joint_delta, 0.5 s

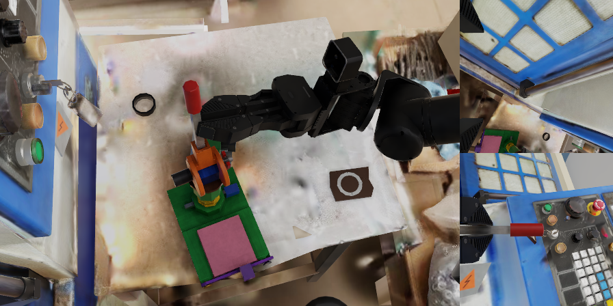R joints -15 -78 54 -109 -86 -41 46, 433 -178 302, 41 87 28, 91 -37 -19, 12. L joints 136 39 -172 -118 -164 69 48, 265 234 528, 54 -9 -84, -16 -99 0, 108. Camera 169 35 1039, 26 -26 -93, -71 -71 0

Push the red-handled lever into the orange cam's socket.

R502500505500501501501488 L500500500500500500500501
